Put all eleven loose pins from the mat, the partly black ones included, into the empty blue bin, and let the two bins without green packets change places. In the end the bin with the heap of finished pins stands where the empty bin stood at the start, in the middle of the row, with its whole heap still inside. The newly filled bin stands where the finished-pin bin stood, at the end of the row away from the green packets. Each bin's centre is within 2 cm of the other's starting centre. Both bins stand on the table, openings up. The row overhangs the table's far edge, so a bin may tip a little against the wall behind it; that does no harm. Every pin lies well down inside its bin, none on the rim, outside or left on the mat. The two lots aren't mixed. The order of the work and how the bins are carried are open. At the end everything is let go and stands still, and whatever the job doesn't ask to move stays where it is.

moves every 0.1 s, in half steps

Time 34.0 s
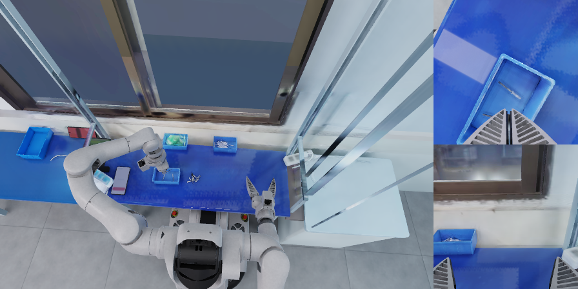C562 R558804364504539592600502495119e530757205 L431837382500600500455500589003e385702341

L497574495
L499572494e521522523
L499544494498500501514e517508516
L504510500500500500510
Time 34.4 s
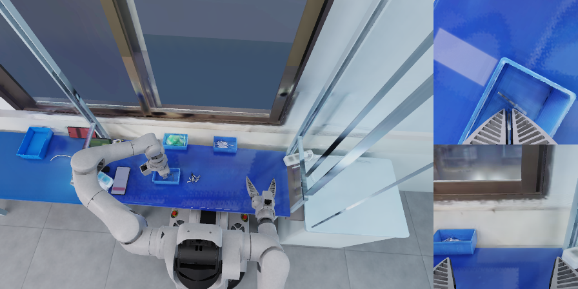C562 R558804364504539592600502495119e530757205 L430848381499600499455501589008e387706344

L504500503502500499508
hold
hold
hold
L501470497
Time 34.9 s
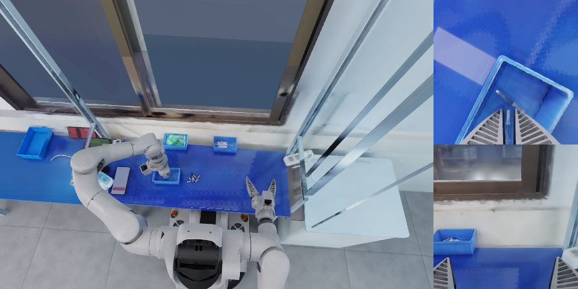C562 R558804364504539592600502495119e530757205 L431847382500600499455500589011e387706344

L501438497
L528426506500490500510
L556428510500482500510e540452518
L584466516501474502506e576462544
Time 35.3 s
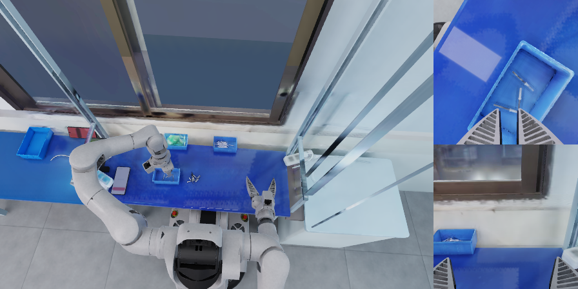C562 R558804364504539592600502495119e530757205 L439834381501600498446503584019e392699345

L608490533504466503500
L621506531504462503500
L622514524502464504500
L619514523502466504500
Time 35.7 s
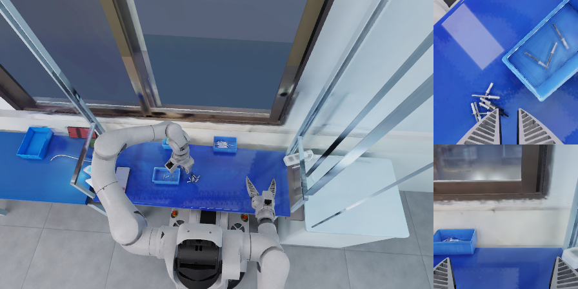C562 R558804364504539592600502495119e530757205 L464834385501600499425502567020e411697355

L615514520501466502500
L588512514501476502500
L559510510501484502500
L527508504501492502500
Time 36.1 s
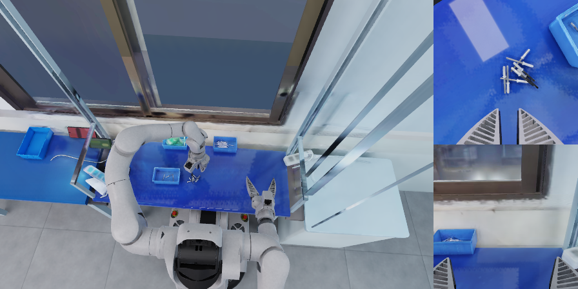C562 R558804364504539592600502495119e530757205 L481835388501600499416501554020e426698359

L507506501e504512503
L499504498e495510503
L498504496
L496504497
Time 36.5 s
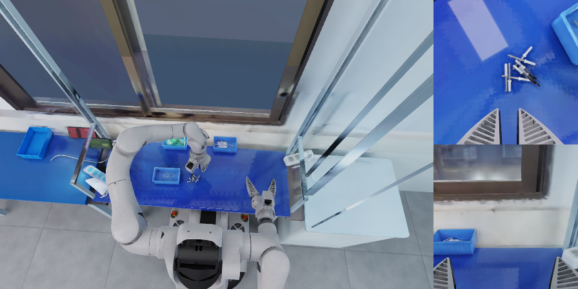C562 R558804364504539592600502495119e530757205 L481836388500600500415500553020e426700359

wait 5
L495522494
L491542487
L489556479
L489560479
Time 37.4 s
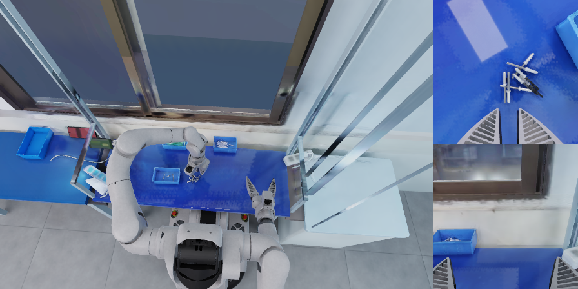C562 R558804364504539592600502495119e530757205 L479844386500600500415500553020e425704360

L495550485
L498540492
L501530497
L500522500
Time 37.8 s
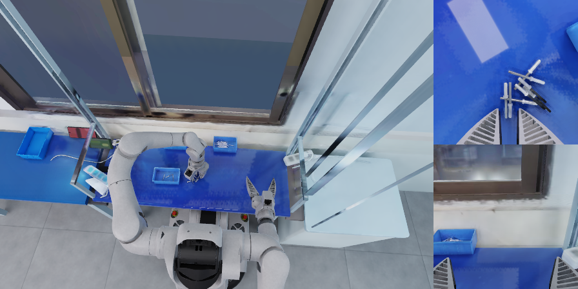C562 R558804364504539592600502495119e530757205 L479851384500600499415500553020e425708361

L501512502
L501508502
L501506502500500500480
L501504502500500500480
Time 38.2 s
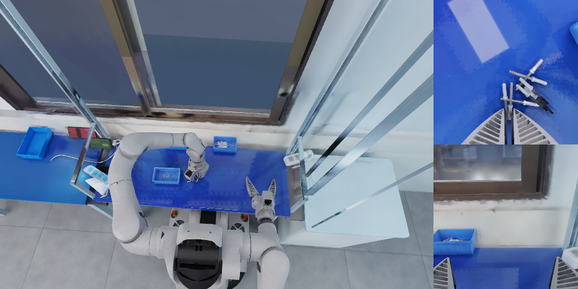C562 R558804364504539592600502495119e530757205 L479852384500600499415501553007e426710361

L499502503500502500494
L498502501500502500494
L498502501500500500494e494508501
L498484501
